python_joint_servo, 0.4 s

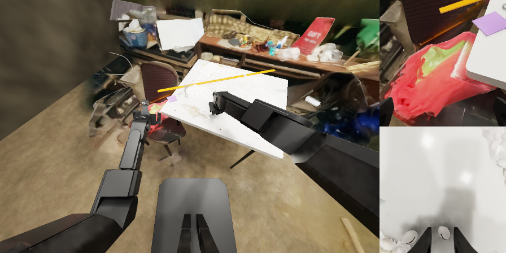R joints -48 13 64 -47 -58 -25 64, 657 -142 15, 11 0 -99, 10 -99 1, 21. L joints 6 -9 -1 86 -1 0 -35, 607 265 83, 84 8 -54, -1 -99 -16, 99. Torso joints 40. Base. Camera 219 26 594, 50 0 -86, 0 -100 0
right.servo_j([-0.832, 0.218, 1.120, -0.827, -1.011, -0.432, 1.123])
right.gripper.move(0.021)
left.servo_j([0.098, -0.151, -0.019, 1.507, -0.011, -0.003, -0.608])
left.gripper.move(0.099)
torso.move(0.040)
base.move(0.000, 0.000, 0.000)

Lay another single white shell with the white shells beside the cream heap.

right.servo_j([-0.825, 0.305, 1.091, -1.034, -1.011, -0.650, 1.220])
right.gripper.move(0.038)
